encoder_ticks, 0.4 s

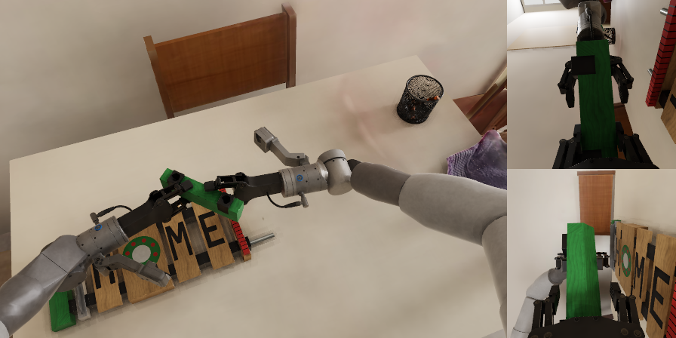R joints 59 33 -95 -53 128 46 52, 490 -24 130, 13 99 -1, 0 -1 -100, 64. L joints -69 35 115 -61 31 -33 49, 510 20 132, 25 -97 0, 0 0 -100, 40. Camera 121 20 811, 50 -18 -85, -33 -94 0
2715,2426,971,1440,3501,2573,2641,64,1258,2448,3358,1350,2397,1670,2609,40

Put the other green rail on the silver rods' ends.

2713,2422,973,1431,3508,2568,2630,63,1258,2448,3358,1350,2397,1670,2609,0
